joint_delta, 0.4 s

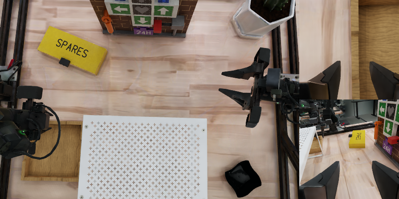R joints 12 25 10 3 22 10, 11 -195 189, 19 96 -19, 97 -21 -8, 37. L joints -39 62 28 -43 -11 -38, -95 293 51, 1 -32 -95, -100 0 -1, 32. Camera -116 -12 742, 14 0 -99, 3 -100 0

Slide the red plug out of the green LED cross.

R466929795322642822499 L488471524448497486501
